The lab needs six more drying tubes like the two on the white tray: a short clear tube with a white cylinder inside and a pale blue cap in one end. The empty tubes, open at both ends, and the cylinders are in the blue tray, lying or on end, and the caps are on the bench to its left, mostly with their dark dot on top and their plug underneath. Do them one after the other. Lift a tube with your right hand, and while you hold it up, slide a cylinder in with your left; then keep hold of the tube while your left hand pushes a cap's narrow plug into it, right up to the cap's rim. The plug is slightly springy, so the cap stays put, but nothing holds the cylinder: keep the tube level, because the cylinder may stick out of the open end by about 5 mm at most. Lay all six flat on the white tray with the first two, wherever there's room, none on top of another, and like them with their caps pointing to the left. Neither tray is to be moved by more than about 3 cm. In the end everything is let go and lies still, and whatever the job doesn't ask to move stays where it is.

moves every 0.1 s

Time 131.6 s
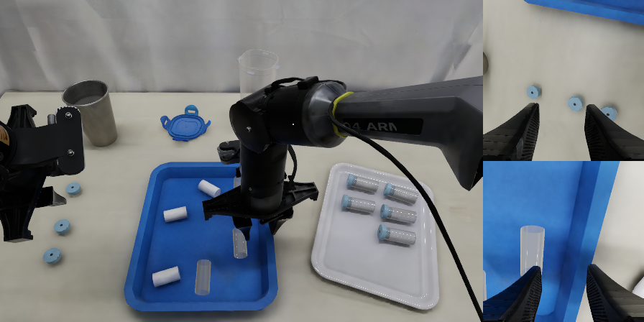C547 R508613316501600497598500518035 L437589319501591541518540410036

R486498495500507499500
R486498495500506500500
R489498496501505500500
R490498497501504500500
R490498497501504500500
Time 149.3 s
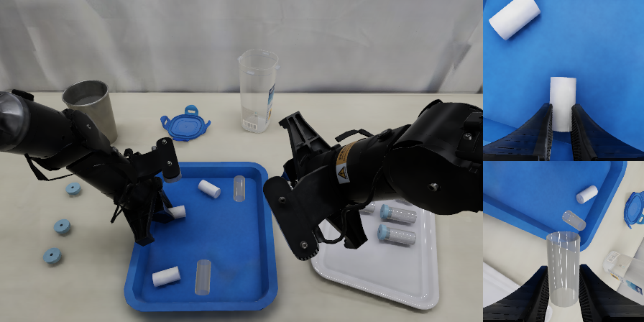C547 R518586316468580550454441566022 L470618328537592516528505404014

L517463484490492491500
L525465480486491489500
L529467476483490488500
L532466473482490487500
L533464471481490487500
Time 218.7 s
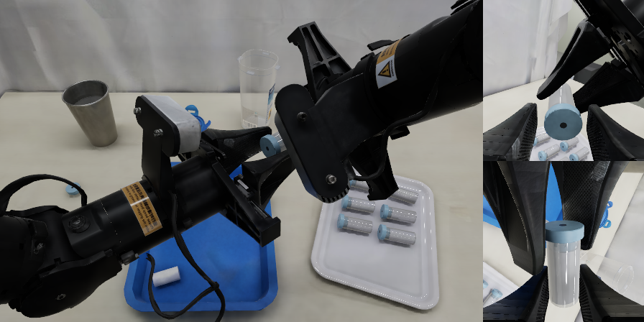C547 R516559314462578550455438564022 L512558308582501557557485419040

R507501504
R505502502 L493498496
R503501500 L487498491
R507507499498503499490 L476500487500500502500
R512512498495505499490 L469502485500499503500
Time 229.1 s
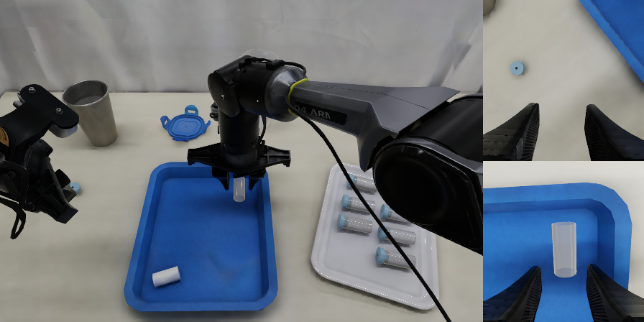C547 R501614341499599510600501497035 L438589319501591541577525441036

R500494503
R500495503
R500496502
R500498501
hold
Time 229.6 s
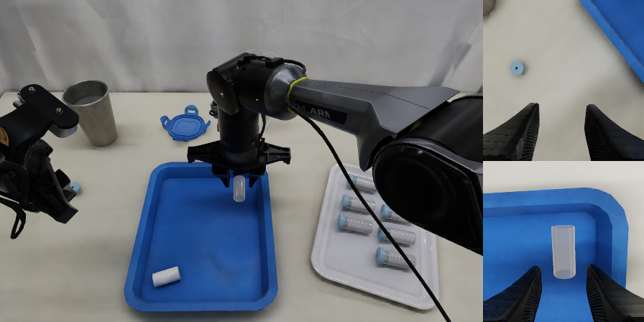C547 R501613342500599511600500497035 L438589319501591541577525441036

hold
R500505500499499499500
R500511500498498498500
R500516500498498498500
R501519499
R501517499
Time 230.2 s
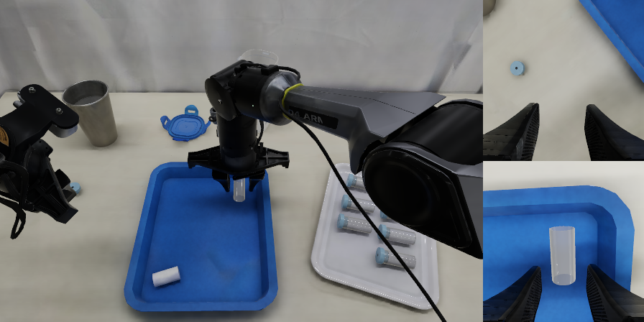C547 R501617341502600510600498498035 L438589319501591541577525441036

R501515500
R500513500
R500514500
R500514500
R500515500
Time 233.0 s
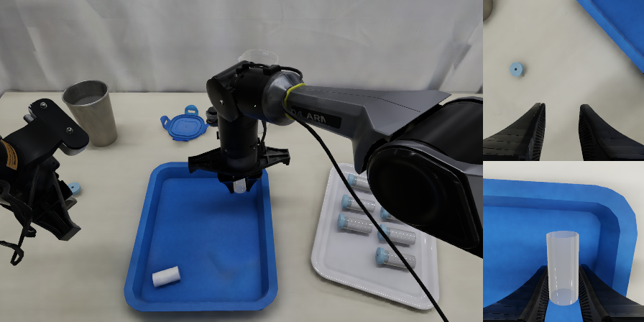C547 R501615341500599510599499511022 L439592316498589545570534437027

R499479492503478504490 L514507496510510504500
R500483493503477504490 L515507496510511503500
R500484494504476504490 L517507495510512501500
R500483494505476505490 L518508494509512500500
R500482494506477505490 L520509493508513498500
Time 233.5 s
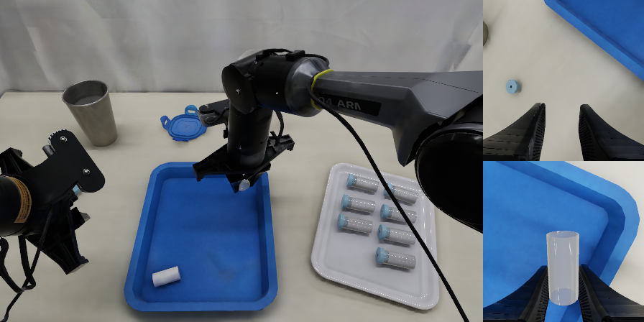C547 R502610337493599511591502541022 L443595313500584555559544432027

R500482494506477505490 L522510492507513496500
R501482494507477504490 L524511490504514494500
R501482493507477504490 L525512488501514493500
R502482493508478504490 L525513486498513492500
R502483493509478504490 L525515485496512491500
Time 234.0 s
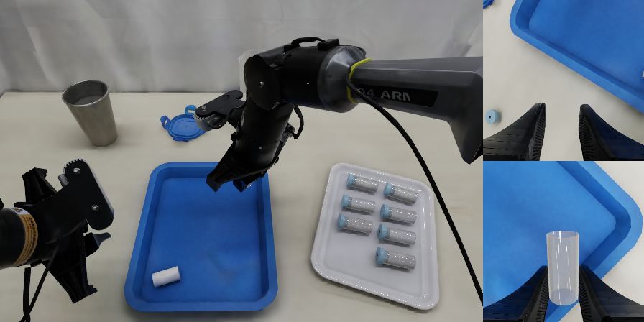C547 R503603334484598515570501571022 L452600309518580557547544424027

R502483493509478503490 L525517485494512491500
R502483492510478503490 L524518485493512492500
R503484492510478503490 L523518485492512492500
R504484492511478503490 L522518485491511492500
R504484492511478502490 L521517485489509492500
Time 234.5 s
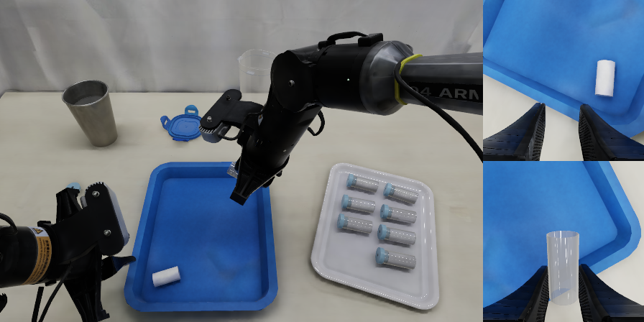C547 R505598330475595519543493590022 L461606303536581546537533413027

R504484492512479502490 L520517485489508492500
R505485492512479501490 L517515486488507493500
R505485492513480501490 L516513487488507493500
R506486492513480501490 L511509492491504495500
R506486491514480501490 L507505496495502497500
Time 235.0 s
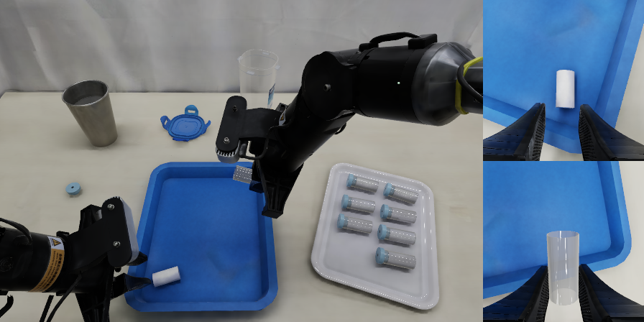C547 R508593326468592525513479597022 L467611297546583532531519407027

R507486491514481500490 L504502500497500498500
R507487491514481499490 L503502501
R508487491515481499490 L503502501
R509488491515482499490 L502502501
R509489491516482498490 L502501501
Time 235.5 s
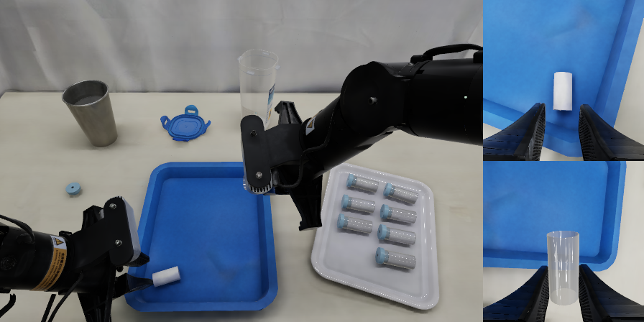C547 R512590321463587531484461591022 L467611297547583530531517406027

R509489491516482498490
R509490492515484497490
R508491493513487498490
R507493494511490498490
R505495497507494500490
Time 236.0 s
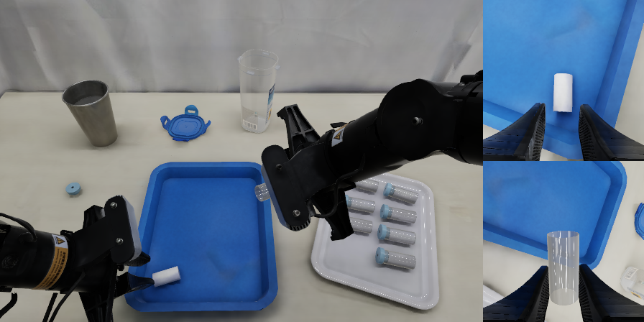C547 R515587318459583537462448576022 L468611298547583530531516406027

R505495497507495500490
R505495497507495499490
R506494496508494499490
R506494496508494499490
R504496497506496499490
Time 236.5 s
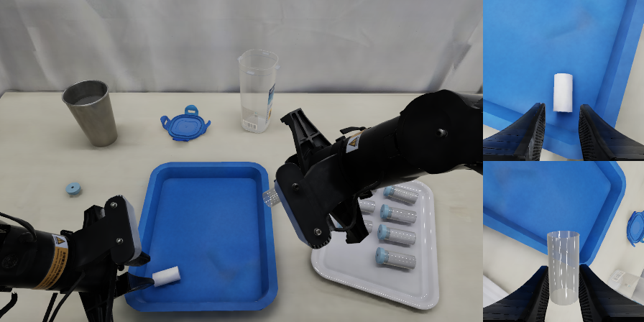C547 R517586316458581540453443567022 L468611298547583530531516406027

R502497499504499501490
R501497500
R501497500
R500497501
R500497501
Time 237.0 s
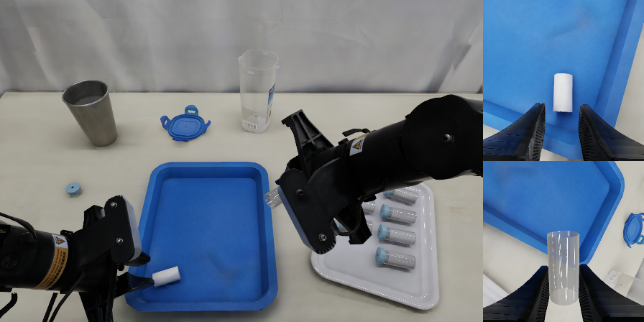C547 R517586316457580541452441565022 L468611298547583530531516406027

R501498501
R501498500
hold
hold
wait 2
L502506502
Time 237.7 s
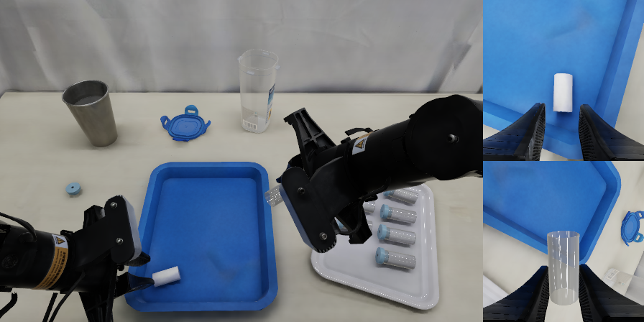C547 R518585316457580542453440565022 L468612298547583530531516406027

L504512503
L505515505
L506514505
L506512504
L505509503
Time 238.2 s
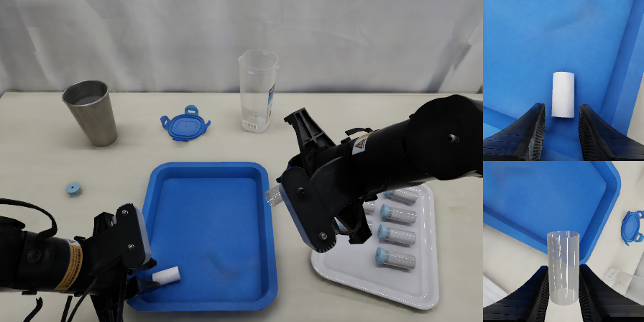C547 R518585316457580542454440565022 L469618299546584529532515406027

L504507502
L504506502
L504507502
L504507502
L503505502
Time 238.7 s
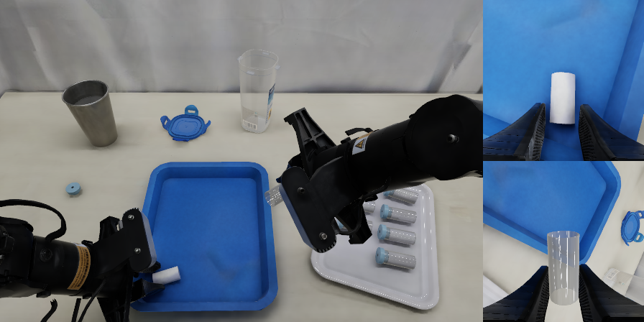C547 R518585316457580542454440565022 L469621300546584529532515406027

L502502502
L502500501
hold
hold
hold
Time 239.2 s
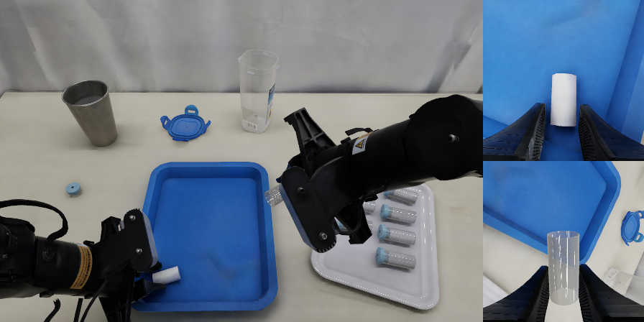C547 R518585316457580542454440565022 L470621300546583530532516406027

hold
hold
hold
hold
hold
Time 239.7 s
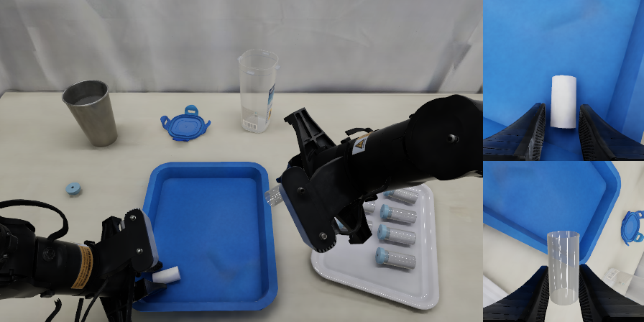C547 R518585316457580542454440565022 L470621300547583530532516406027

L500500500500500501484
L500500500500500501484
L499500500500500500493
hold
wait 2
L498493498
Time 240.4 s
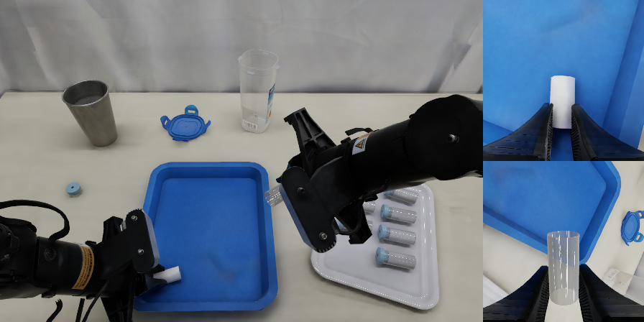C547 R518585316457580542454440565022 L470621300547583530531516406013

L497486497
L491479507502496502500
L484476517505492504500
L479481529506486507500
L477486537506482508500
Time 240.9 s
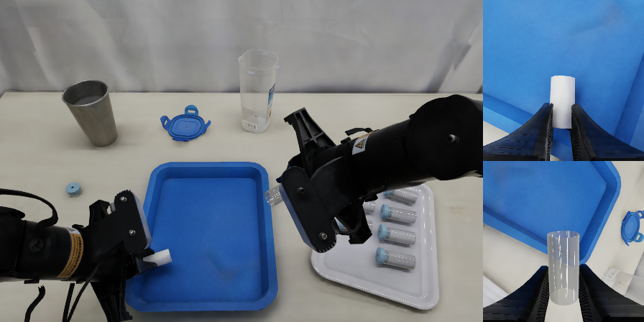C547 R518585316457580542454440565022 L466615305540584537538521410013

L482491529504486507500
L480492527502483506500
L477492528501480507500
L473490530501477508500
L471489530500475508500
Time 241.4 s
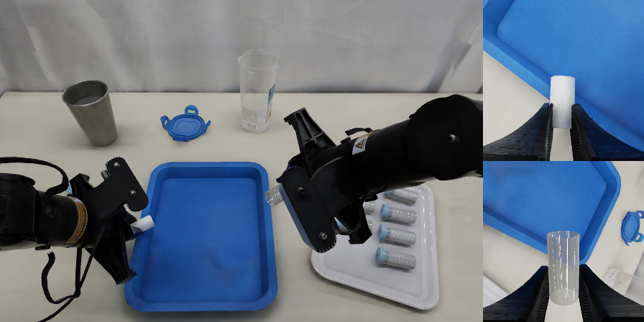C547 R518585316457580542454440565022 L458611317521585548557529423013

L471490523498475508500
L472492516495475507500
L478497503490478506500
L485500493486480503500
L498502482481485500500
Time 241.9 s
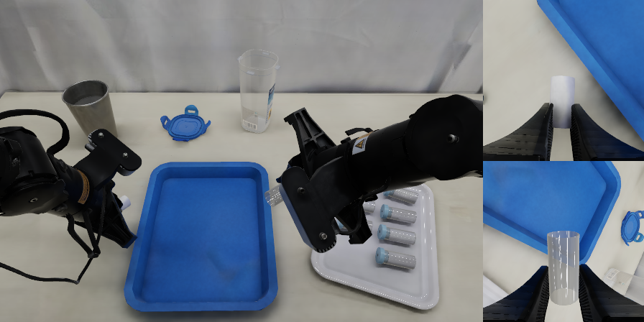C547 R518585316457580542454440565022 L450609322499591542577528442013

L508503475478488496500
L520501471477493492500
L528499469478496489500
L535496470479499486500
L538493472481501485500
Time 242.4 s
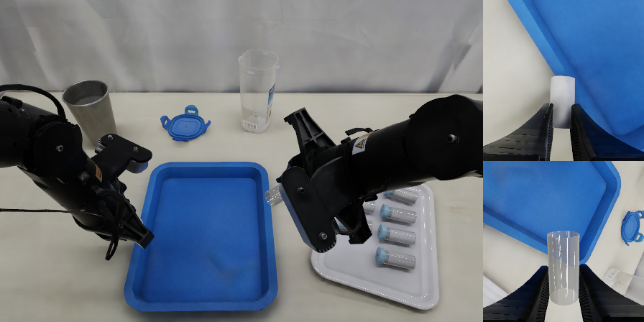C547 R518585316457580542454440565022 L459608312509599515584500446013

L528494480487502489500
L529491482488503488500
L533488481488503486500
L529488484490503488500
L531485484490504486500
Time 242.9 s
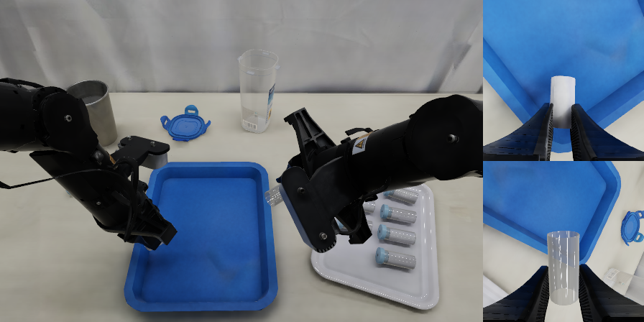C547 R518585316457580542454440565022 L471603306527596500581477446013

L533482484490505485500
L529484486492505487500
L533479486492506484500
L538475486492507481500
L542468486493508478500
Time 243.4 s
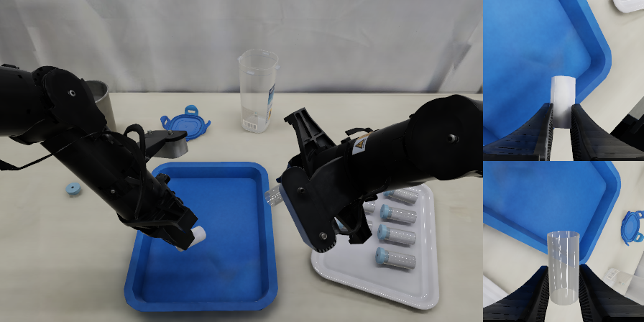C547 R518585316457580542454440565022 L482596302545589490572457445013

L543464487494508476500
L540467494499507476500
L538471500503506477500
L529480504504504483500
L520487504503503489500
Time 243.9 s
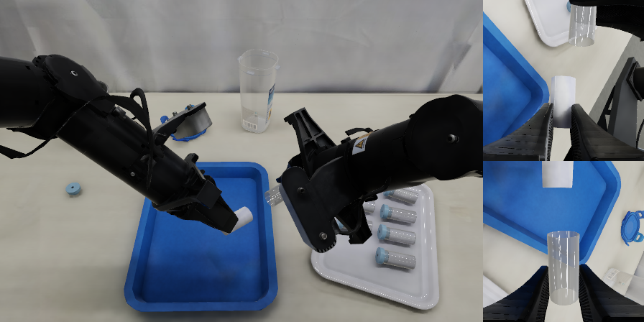C547 R518585316457580542454440565022 L498584302569571486551438441013

L513493503503502494500
L510495503503501496500
L510495504503501496500
L510495505503501496500
L508496503502501497500
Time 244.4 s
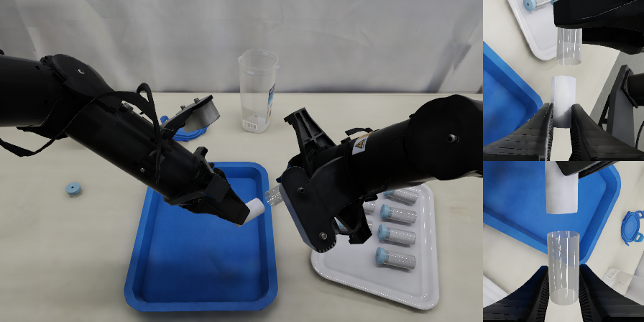C547 R518585316457580542454440565022 L501583304573568487547437438013

L505497501
L503498500
L503498500
L503498500
L503498500
L502499500
hold
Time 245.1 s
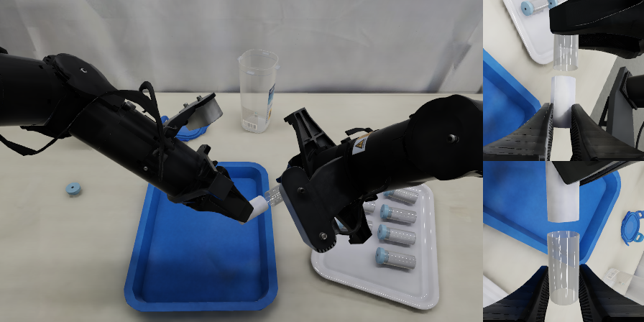C547 R518585316457580542454440565022 L502583304573567488546437437013

hold
hold
hold
R498500500
R497500499
R496500498
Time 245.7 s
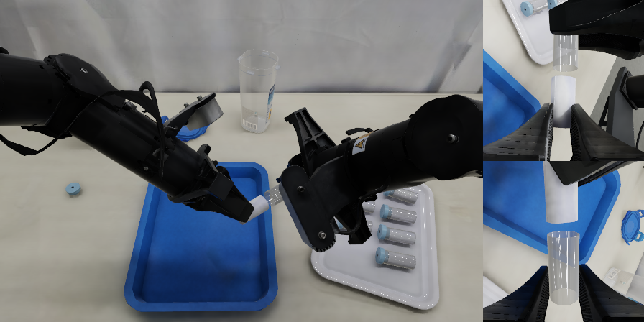C547 R517585316457580542455440566022 L502583304573567488546437437013

R496500498
R494500498
R494500497
R493500497
R493500497
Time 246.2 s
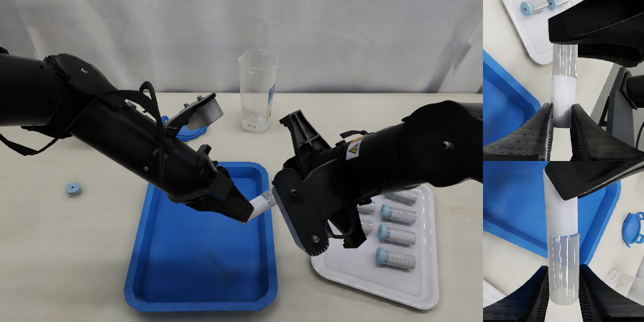C547 R516585314457580542455441567022 L502583304573567488546437437013

R495500498 L502499501
R496500498 L504500502499502500500
R497500499 L505500504
R498500500 L506500504499503500500
L505501503
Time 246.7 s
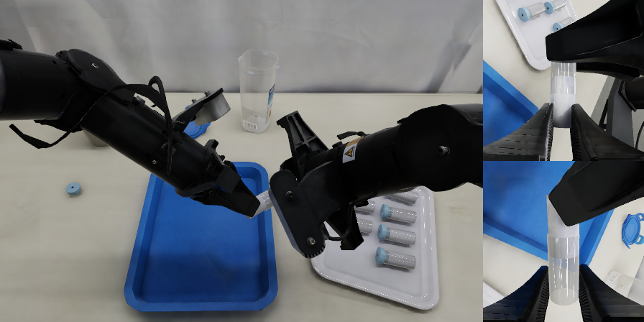C547 R515585314457580542455440567022 L505582306574566486544437436013

L505501503
L502501501
hold
L499501498
L499501498
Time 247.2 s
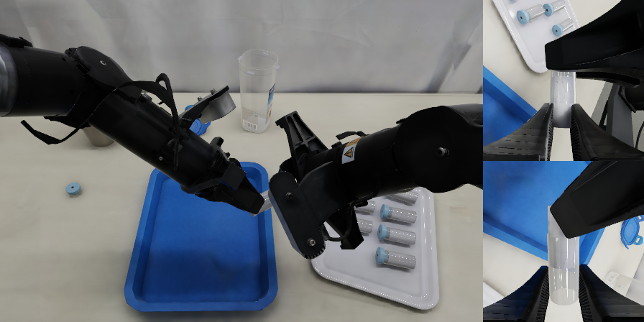C547 R515585314457580543454440566022 L506582307574566485544437436013

hold
hold
hold
hold
L500500500500501501523
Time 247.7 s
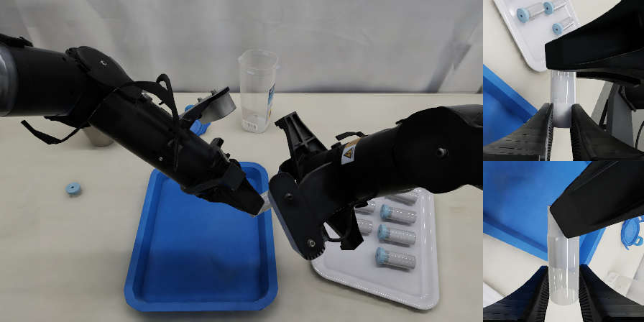C547 R515585314457580542454440566022 L506582306573566485544437436019

L500500500500501501523
L499501501500500501511
hold
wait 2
L493500497
L487500493
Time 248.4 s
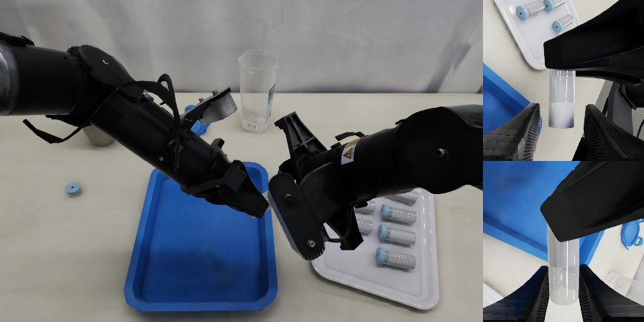C547 R515585314457580542454440566022 L505583306572567484544437436035

L474502488
L464500486501499501500
L460502496502497505500
L460506507501495508500
L463508513501495509500
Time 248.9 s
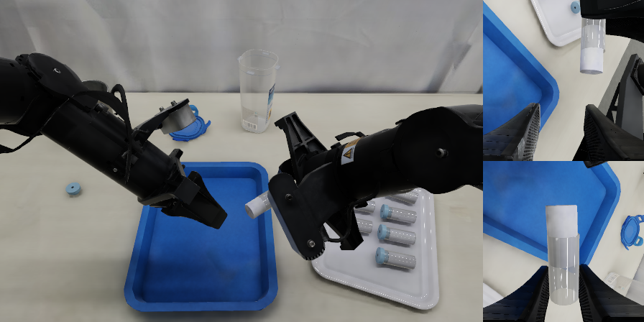C547 R515585314457580542454440566022 L491586305569572487551440438035

R500496500 L463510515500494510500
R500492500 L463510517500493511500
R501489500 L462511520500493511500
R501491499 L474506514500495508500
R503485498 L474507515500495508500
